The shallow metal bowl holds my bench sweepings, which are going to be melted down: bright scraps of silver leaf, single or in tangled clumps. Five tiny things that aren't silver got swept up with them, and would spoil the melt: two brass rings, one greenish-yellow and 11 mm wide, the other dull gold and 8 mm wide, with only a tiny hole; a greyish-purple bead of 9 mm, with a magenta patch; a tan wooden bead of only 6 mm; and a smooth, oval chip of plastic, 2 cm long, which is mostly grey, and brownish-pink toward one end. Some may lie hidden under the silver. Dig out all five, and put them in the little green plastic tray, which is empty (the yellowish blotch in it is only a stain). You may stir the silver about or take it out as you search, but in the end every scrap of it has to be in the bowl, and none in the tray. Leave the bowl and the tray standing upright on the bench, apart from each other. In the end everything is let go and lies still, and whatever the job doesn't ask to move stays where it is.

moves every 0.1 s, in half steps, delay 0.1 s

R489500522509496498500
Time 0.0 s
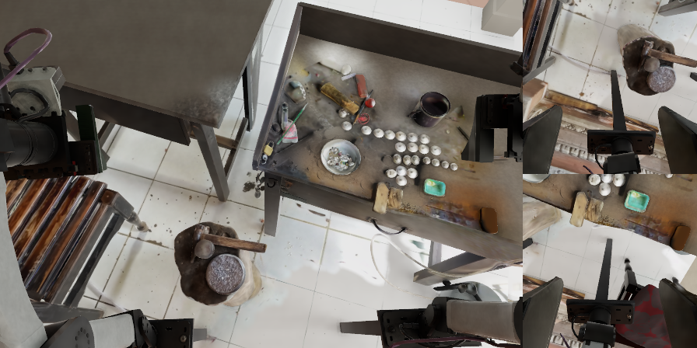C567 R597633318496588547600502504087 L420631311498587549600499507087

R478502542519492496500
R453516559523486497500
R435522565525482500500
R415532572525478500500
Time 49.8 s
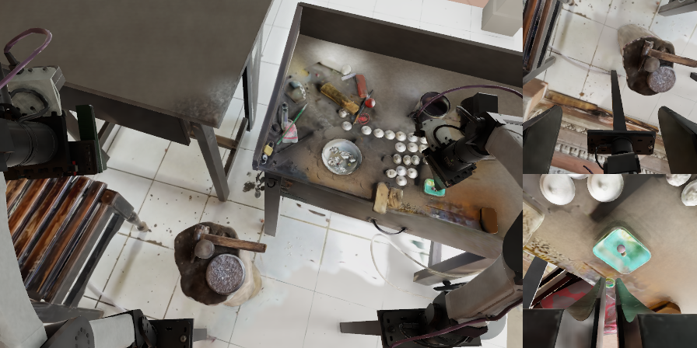C567 R607698329494599512587500549008 L420631311498587549600499507087

R512516526509506498500
R512502528513506497500
R513490530517506496500
R513488530517506496500
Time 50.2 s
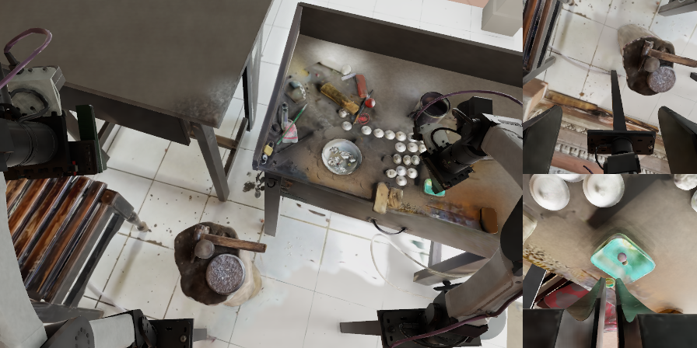C567 R607702329493599508588502548008 L420631311498587549600499507087

R514488528517506496500
R514488528515506495500
R511488523514504495500
R508488518511502496500
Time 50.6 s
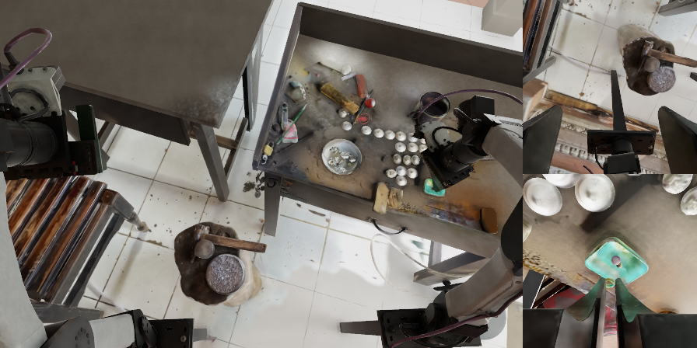C567 R608702331494599511588500547008 L420631311498587549600499507087

R504488511509502498500
R502488507507502498500
R501490502
R501490502
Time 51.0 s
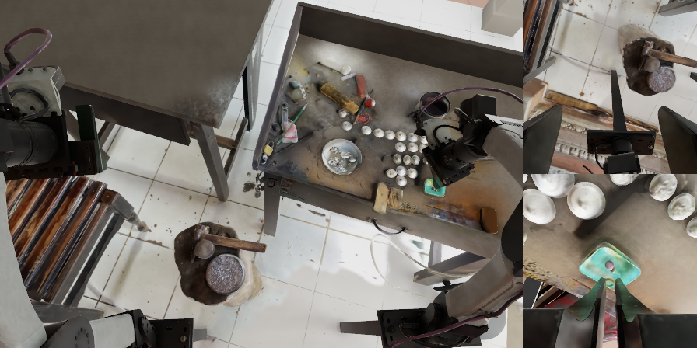C567 R608702332495599514589498546008 L420631311498587549600499507087

R500494500
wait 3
R507506498498500501500
R513512497496502501500
R515522497491504502500
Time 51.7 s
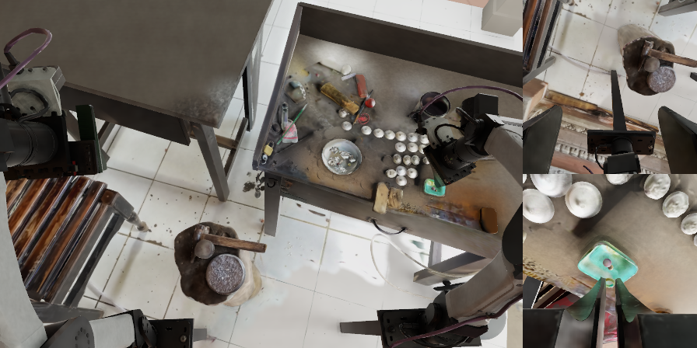C567 R609701333495599516589497545008 L420631311498587549600499507087

R513532497489504504500
R506536499489502504500
R503536503489500504500
R503528505491500502514
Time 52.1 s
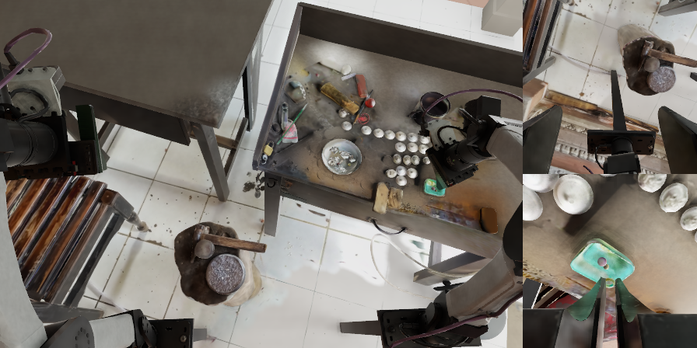C567 R611703332495599513590498543008 L420631311498587549600499507087

R502520507493500502511
R504516509496500501506
R504514509
R502516509
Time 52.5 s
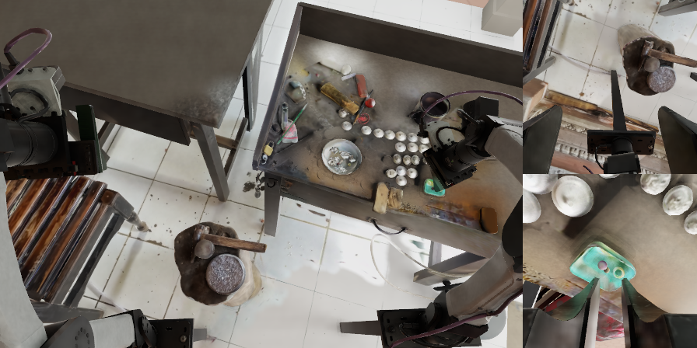C567 R611704332495599512590499543019 L420631311498587549600499507087

R502516509
R503496505502500500500
R501470502509500498500
R500430500522498495500
